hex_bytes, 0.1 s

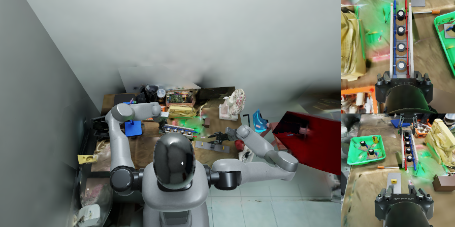R 255 1438 583, -67 73 14, 20 -1 98, 42. L -67 1477 693, 25 97 -5, -20 0 -98, 65. Camera 1502, -2 87 49, 100 2 0

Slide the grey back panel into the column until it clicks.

7CA7DE7EB800800800963800800800800800800C3F
